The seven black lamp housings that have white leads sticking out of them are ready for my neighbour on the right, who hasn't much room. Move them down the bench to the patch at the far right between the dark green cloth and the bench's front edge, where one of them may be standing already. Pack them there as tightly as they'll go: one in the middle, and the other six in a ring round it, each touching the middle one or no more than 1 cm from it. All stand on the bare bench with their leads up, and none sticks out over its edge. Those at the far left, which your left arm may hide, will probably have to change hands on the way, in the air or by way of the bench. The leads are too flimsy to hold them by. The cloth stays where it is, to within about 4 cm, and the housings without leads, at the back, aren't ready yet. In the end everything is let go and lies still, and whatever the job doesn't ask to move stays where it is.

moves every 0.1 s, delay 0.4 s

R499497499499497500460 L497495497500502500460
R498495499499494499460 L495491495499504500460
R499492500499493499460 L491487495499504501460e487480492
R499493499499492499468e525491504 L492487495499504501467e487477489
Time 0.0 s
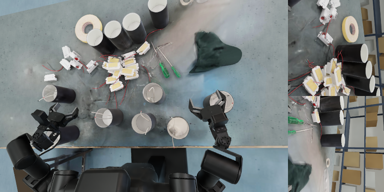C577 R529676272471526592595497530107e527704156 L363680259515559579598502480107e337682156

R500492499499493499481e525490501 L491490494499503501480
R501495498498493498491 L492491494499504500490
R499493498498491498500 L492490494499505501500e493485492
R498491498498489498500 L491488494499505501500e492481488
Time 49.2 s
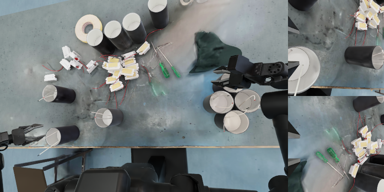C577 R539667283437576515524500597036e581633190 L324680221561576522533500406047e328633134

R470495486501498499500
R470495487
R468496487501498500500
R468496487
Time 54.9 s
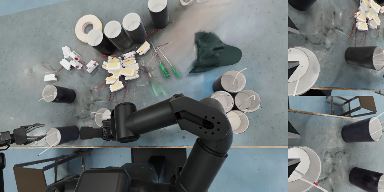C577 R411682228436576501502500600036e523610246 L325682222561576522534500406047e328633134

R496506500 L504506501e499495503
R496505500 L504506501
R497505500 L504505501
R497505500 L503505500
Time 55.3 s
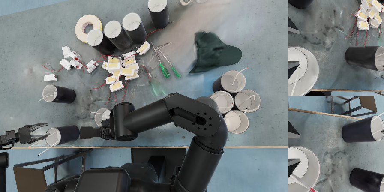C577 R409685228436576501502500600036e520612248 L327685223561576522534500406047e328633134

R498504501 L503505500
R498504500 L503505501
R497504500 L503505501
R497504500 L503504501
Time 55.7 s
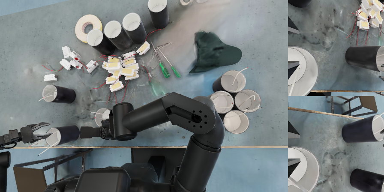C577 R407688227436576501502500600036e518613249 L328688223561576522534500406047e328632134

R498504501 L503504500
R498504500e499508502 L503505500
R498504500e499509503 L503505501
R497503499 L503504501
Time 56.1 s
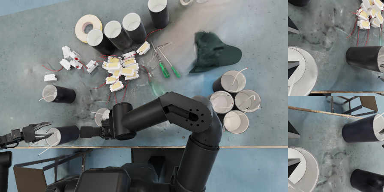C577 R406689227436576501502500600036e517615249 L329689223561576522534500406047e328632134

R497503500 L503504500
R497503500 L503505500
R498502500 L502503500
hold
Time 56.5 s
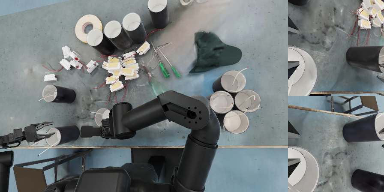C577 R406691228436577501502500600036e516617250 L330691224561576522534500406047e328632134

hold
hold
hold
R500500501500500500464 L500500500500501500460
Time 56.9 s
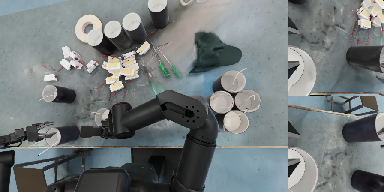C577 R405692227436577501502500600036e515618250 L331692224561576522534500406047e328633135

R500500500500500500464 L500500500500501500460
R500500500500500500477 L500501500499500500466
R500500499500500500492 L500501500499500500485
R500500499500500500492 L499500500500500500492
R501500499500500500492 L499500499500500500492
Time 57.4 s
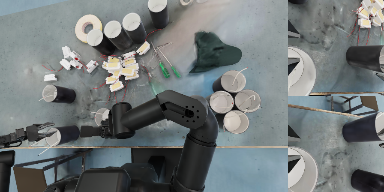C577 R405692228436576501502500600009e515618250 L331692224561576521533500405016e328633135

L499501499500500500492
R500494499 L499495500
R500488499 L499489500
R500483500 L500484500
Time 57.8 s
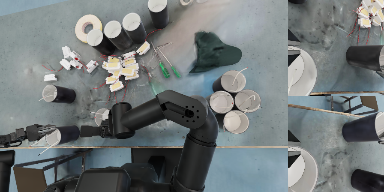C577 R405692228436576501502500600010e515618250 L331692224561576521532500405009e328633135

R499480501 L500483500
R499480501 L499483501
R499481501 L499483501
R499481501 L500483500
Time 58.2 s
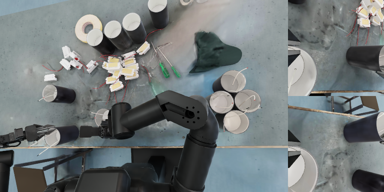C577 R405690227436577501502501600010e515616250 L331690224561576520532500405009e328632135

R499484501 L500486500
R498489502 L499492500
R499494502 L499496500
R499496502 L500497500
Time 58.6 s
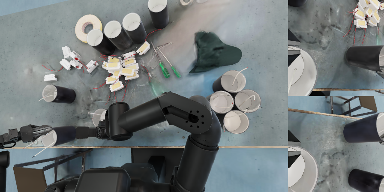C577 R405684227436577501502501600010e516613249 L331684224561576520532499405009e328631134

R499496501 L500497500
R499496501 L499498500
R499496501 L499498500
R499496501 L499498500
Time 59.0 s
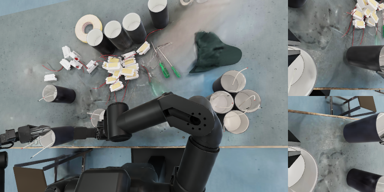C577 R405682227436577501502500600010e516611248 L331682224561577521532500405009e329631134

R499496501 L500498500
R499496501 L500498500
R500498501 L499498500
L499498500
L499498500
L500498500
L500498500
R513500503500498500492 L499498500
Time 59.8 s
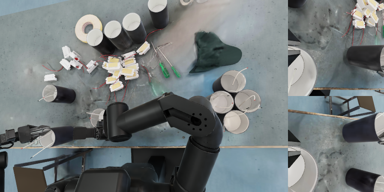C577 R405681228436577501502500600010e519611247 L331681224561577521532500405009e329631134

R527500505500496500492 L500498501
R534500507500496500492
R534501506500496500492
R534501507500496500492
R534501506500496500492
R534500506500496500492
R534501506500496499492
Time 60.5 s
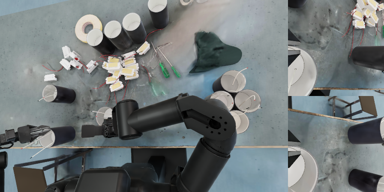C577 R415681230435576497496500600010e529611245 L331681224561577521532500405009e329631134

R534501507500497500492
R534501506500497500492
R534501505500497500492
R533500505500497500492
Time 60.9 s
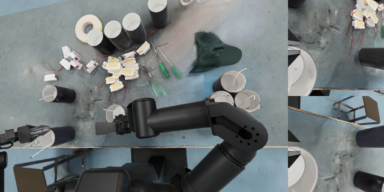C577 R429681232436576493489500599010e544614239 L331681224561576521533500405009e329631134

R533500504499497500492
R533501504499497500492
R534501503
R533500503500499500492
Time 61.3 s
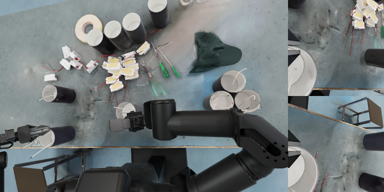C577 R443681235436576490484499599010e558617229 L331681224561576521532500405009e329631133

R533500502
R533500501
R532500499
R532500498
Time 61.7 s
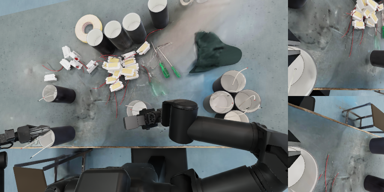C577 R458681237437577487479500598010e569622217 L331681224561576521532500405009e329631133

R532500497499502501492
R532500496499503501492
R531500495500504500492
R531500494500505500492
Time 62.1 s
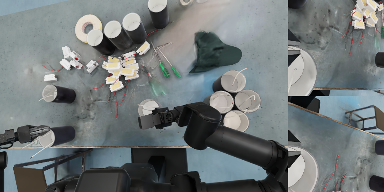C577 R472681238437577487479500598010e577628202 L331681224561576521532500405009e329631133

R531500494500506501492
R531500494500506501492
R531500492500507501492
R531500491500508501492
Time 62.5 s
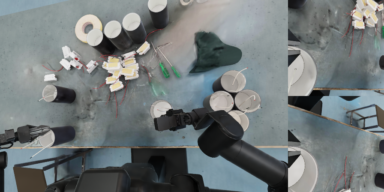C577 R486681237437577489483500599010e581636185 L331681224561576521532500405009e329631133

R531500491500508500492e489520457
R531500491500509500492e486518459
R530500491500509501492
R531501491500509501492
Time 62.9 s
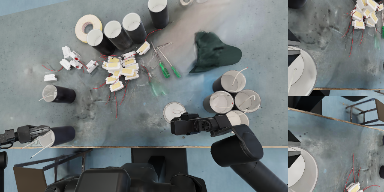C577 R500681234436576496493500600010e580643166 L331681224561576521532500405009e329631133

R532504492500510501492
R532507492500510500492
R529510492499510500492
R525511493499509501492
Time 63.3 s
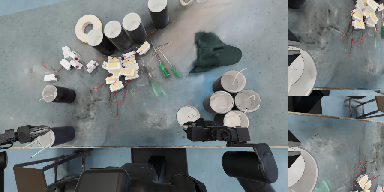C577 R513681231436577504505500600010e575649149 L331681224561576521532500405009e329631133

R517509495499506501492
R513509496499504501492
R512509496499503500492
R511508496499503500492
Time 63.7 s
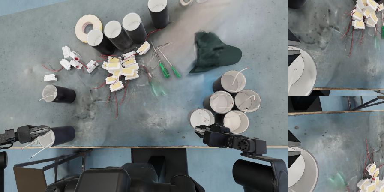C577 R526684228437577513519499598010e568652137 L331681224561576521532500405009e329631133

R507507497500503501492
R504505498
R501505499
R499506499
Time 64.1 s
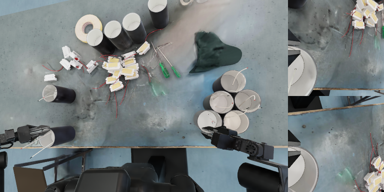C577 R532687227438577517526499597010e565652132 L331681224561576521532500405009e329631133

R499507499
R499507499
R499507499
R499506499
